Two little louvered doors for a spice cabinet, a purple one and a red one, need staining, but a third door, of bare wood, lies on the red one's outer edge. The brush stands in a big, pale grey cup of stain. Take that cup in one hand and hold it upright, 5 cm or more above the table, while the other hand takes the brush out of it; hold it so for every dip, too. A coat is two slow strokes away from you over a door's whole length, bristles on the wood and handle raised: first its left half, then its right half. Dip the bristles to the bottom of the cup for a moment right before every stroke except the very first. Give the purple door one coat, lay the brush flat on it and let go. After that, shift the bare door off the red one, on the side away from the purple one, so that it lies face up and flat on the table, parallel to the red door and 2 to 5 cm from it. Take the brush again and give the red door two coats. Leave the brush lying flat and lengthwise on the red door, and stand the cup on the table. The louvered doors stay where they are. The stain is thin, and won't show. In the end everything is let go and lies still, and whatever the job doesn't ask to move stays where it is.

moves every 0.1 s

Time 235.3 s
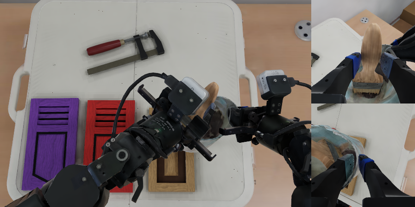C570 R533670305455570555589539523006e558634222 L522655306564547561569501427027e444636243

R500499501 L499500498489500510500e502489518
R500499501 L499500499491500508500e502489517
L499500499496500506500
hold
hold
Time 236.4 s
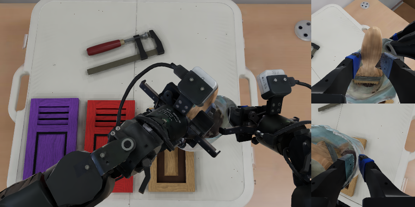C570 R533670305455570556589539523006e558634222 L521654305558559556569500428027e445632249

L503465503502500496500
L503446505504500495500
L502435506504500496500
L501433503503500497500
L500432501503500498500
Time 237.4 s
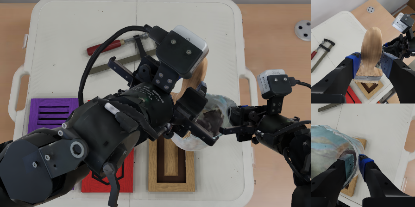C570 R533670305455570556589539523006e558634222 L511622300551563559576499436027e441620259

L473509486497493504500
L477515489497492503500
L476523492496489502500
L478525492496489502500
L481528493496488503500
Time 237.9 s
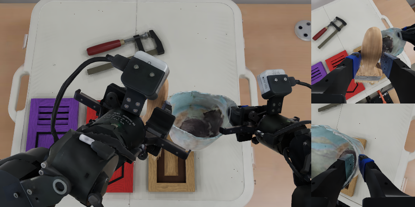C570 R533670305455570556589539523006e558634222 L499630296538569562586499449027e434622255

L482531495496488502500
L485531495496489501500
L485531495496488501500e508527472
L484532496496487501500
L487532494495489500500
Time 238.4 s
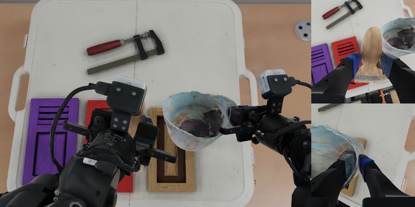C570 R533670305455570556589539523006e558634222 L490646294519574565595501470027e435633243

L484532496496488501500
L484532498497486501500
L485532497496487501500e514516469
L485532496496488501500
L484533497497488501500
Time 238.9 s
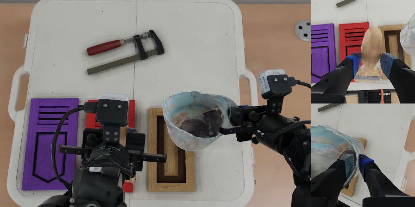C570 R533670305455570556589539523006e558634222 L482662293503578563600503491027e440640230

L485531497498489501500e513509472
L490531498499493500500
L495531499499497500500
L496520499e510503485
L498507500e509502490
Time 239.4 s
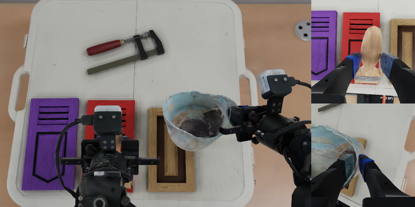C570 R533670305455570556589539523006e558634222 L479674293498579562600504499027e444643221

L500501506
L499500513502500500500
L499500517e514501502
L499499520503500500500e516501502
L499498519504498499500
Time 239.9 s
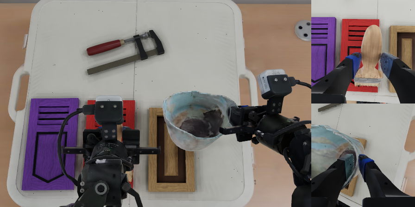C570 R533670305455570556589539523006e558634222 L479674298498578562600504499027e449643222

L498499518503499500500
L499497520503500500500
L498496521504500500500
L498496521504500500500
L499497520504500500500
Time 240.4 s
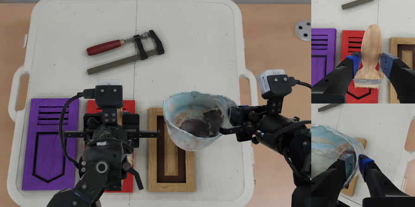C570 R533670305455570556589539523006e558634222 L479674306498576565600504499027e451642227

L499497520504500500500
L499497519503499500500
L499497520503499500500
L499497520504500500500
L499497520504500500500
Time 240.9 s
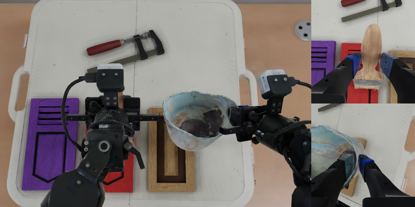C570 R533670305455570556589539523006e558634222 L479674314497574567600504500027e453641233

L499497520503500500500
L499496520503500500500
L499496520504500500500
L499497520504500499500e498494514
L499497519503500499500e497493515
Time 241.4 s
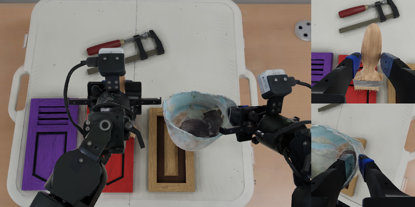C570 R533670305455570556589539523006e558634222 L480674322499572569600502499027e455638238

L498496520504500501500
L496496520504499502500
L498498519503500501500
L499497519504500500500
L499497519504500499500
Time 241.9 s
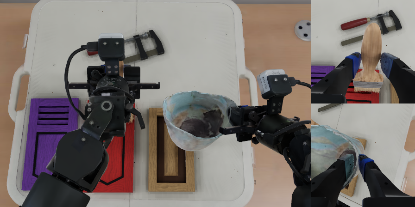C570 R533670305455570556589539523006e558634222 L479673331497569572600504500027e456635245

L499497519503500499500e499489516
L499497519e499488517
L498495520504500502500
L497496520504500501500
L501497518503501500500
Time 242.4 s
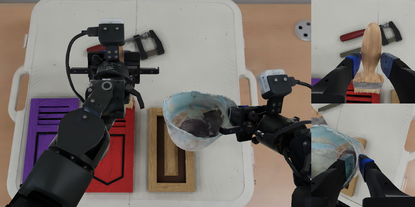C570 R533670305455570556589539523006e558634222 L479673339498567574600504499027e457630251

L500491515
L500485512
L501473507
L501466502
L501473503503500499500e487498503
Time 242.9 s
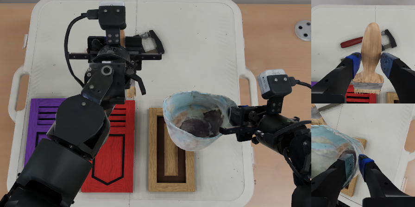C570 R533670305455570556589539523006e558634222 L480664341499567574600503499027e457627254

L498489503e490498503
L497497502
L498498502
L498498502
L497498502
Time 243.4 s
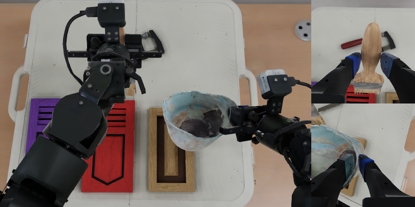C570 R533670305455570556589539523006e558634222 L480663341498567574600503499027e455627255

L498498502
L499499501
hold
hold
hold
hold
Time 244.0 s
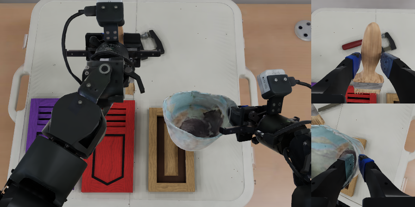C570 R533670305455570556589539523006e558634222 L479663342498566575600503500027e454627254

hold
L498504486498500500500
L496508471495500500500
L497510472494501499500
L497510471494501499500
L496509467493500499500
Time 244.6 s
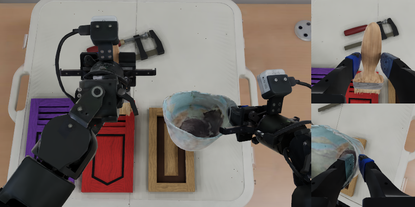C570 R533670305455570556589539523006e558634222 L477665331498571570600502500027e449632249

L496510463492501500500
L498509473494501500500
L497507474495501500500e497511481
L496509467493500499500e498513476
L497512461492500497500
